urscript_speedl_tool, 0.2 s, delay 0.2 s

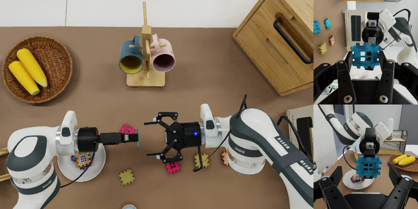R -29 664 -6, -99 6 -10, -10 1 100, 87. L -60 670 -2, 100 7 4, 7 -100 4, 52. Camera 911, 1 99 15, 100 -1 0

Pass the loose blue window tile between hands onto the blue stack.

speedl(in_tool([0.002, 0.000, 0.021, -0.01, 0.00, -0.02]), a=5) # right
rq_move(1) # right
speedl(in_tool([-0.005, 0.004, 0.025, 0.03, -0.02, 0.02]), a=5) # left
rq_move(133) # left
